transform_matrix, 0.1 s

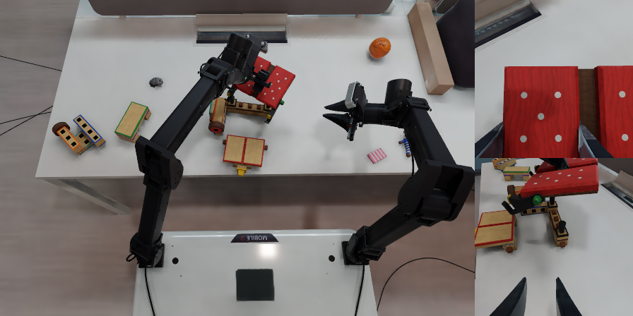R 390 -225 171, 31 85 -42, 94 -34 0, 29. L 515 3 192, 57 -37 -73, -55 -84 0, 67. Camera -42 57 907, 36 -1 -93, -1 -100 1
right matrix: 0.142 0.940 0.310 0.390 0.397 -0.341 0.852 -0.225 0.907 0.002 -0.422 0.171; gripper: 0.029
left matrix: 0.612 -0.548 0.570 0.515 -0.399 -0.837 -0.375 0.003 0.682 0.002 -0.731 0.192; gripper: 0.067

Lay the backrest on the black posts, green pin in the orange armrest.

right matrix: 0.144 0.940 0.310 0.390 0.397 -0.342 0.852 -0.225 0.907 0.001 -0.422 0.170
left matrix: 0.738 -0.399 0.544 0.508 -0.302 -0.917 -0.262 0.011 0.603 0.029 -0.797 0.177; gripper: 0.026
